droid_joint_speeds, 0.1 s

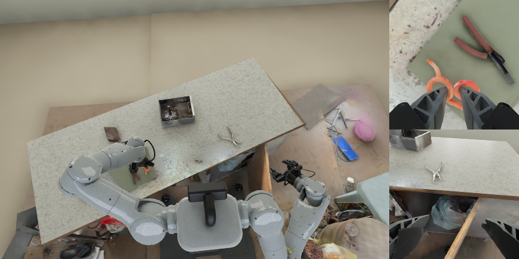R joints -132 -75 151 -123 10 28 71, 255 -407 117, 75 30 -59, 39 -92 3, 79. L joints 132 41 -98 -113 58 -42 -12, 331 304 51, 1 2 -100, 41 91 2, 15. Camera -97 45 1282, 46 -3 -89, -8 -100 -1

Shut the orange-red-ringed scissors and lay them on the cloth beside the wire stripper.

[0.00, 0.00, 0.00, 0.00, 0.00, 0.00, 0.00, 0.00, -0.04, -0.13, 0.04, -0.04, 0.11, -0.02, 0.04, 1.00]
